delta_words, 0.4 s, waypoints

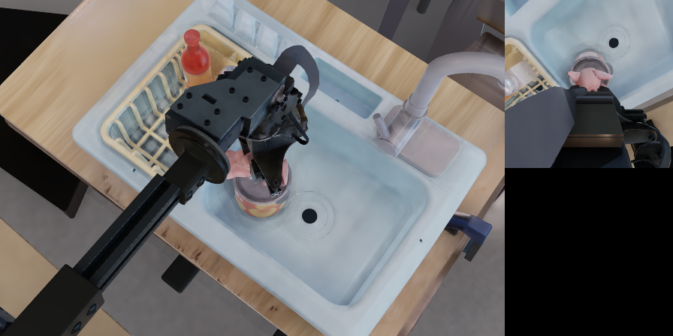R 6 594 229, 1 100 1, 32 1 -95, 19. Camera 738, 0 94 34, 100 0 0

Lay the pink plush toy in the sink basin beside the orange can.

R right 77 down 23 near 42 tipnear 1 cw 4 tipleft 1 close 19
